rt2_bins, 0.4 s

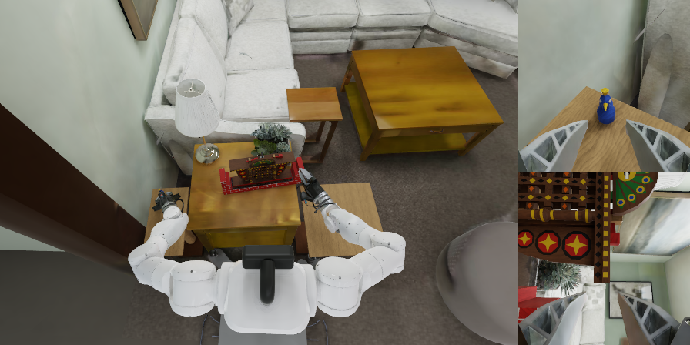R 570 -195 227, 87 49 1, -1 0 100, 37. L 528 541 43, 69 49 -54, 57 -82 -2, 36. Camera -98 8 1389, 50 1 -87, 0 -100 -1

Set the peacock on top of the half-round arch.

0 128 128 128 128 128 128 168 141 138 118 128 123 126 168
